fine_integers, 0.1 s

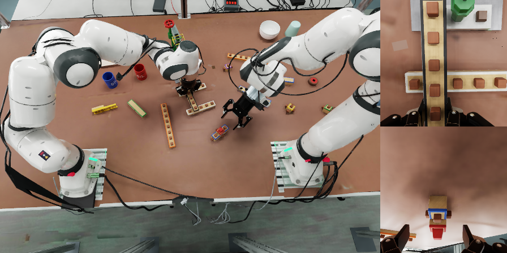R 159 -191 64, -43 56 -70, -80 -61 0, 80. L 358 -7 31, 0 0 -100, 32 -95 0, 32. Camera -257 11 1030, 39 -1 -92, -5 -100 -1
15893,-19108,6356,-23487,11644,9817,8034,35845,-657,3084,30985,5046,-11,3218

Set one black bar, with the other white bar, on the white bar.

15911,-19125,6354,-23496,11631,9846,7973,35942,-660,2816,30990,5083,42,0
